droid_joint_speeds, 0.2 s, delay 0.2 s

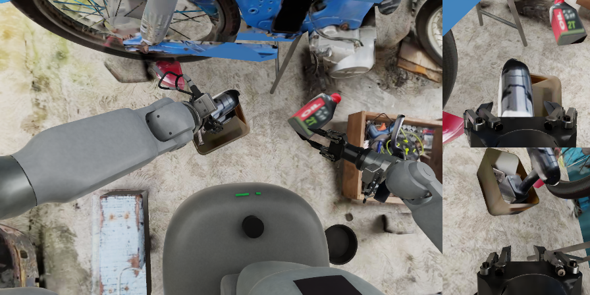R joints -74 28 10 109 -17 2 -29, 380 -199 236, 45 55 -71, 82 6 57, 38. L joints -32 -40 102 -106 -79 23 -4, 451 122 263, 29 -38 -88, -84 -54 -4, 86. Camera 298 201 1021, 5 -13 -99, 0 -99 13

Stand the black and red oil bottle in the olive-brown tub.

[0.87, 0.30, -0.51, -0.47, -0.86, -0.18, -0.81, 0.28, -0.18, 0.57, 0.33, 0.13, 0.62, -0.28, 0.63, 0.10]
